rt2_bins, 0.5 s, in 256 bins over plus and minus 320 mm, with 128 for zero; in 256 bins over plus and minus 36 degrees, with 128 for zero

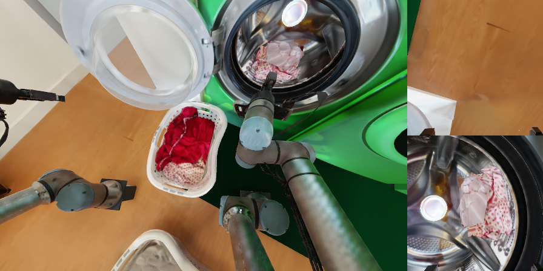R 483 -366 373, 87 -29 -40, -38 13 -91, 88. L 370 470 410, 46 -2 -89, 2 100 -1, 87. Camera 98 -172 806, 35 8 -93, 8 -100 -5

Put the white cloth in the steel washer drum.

0 128 128 128 128 128 128 0 128 128 128 128 128 128 1
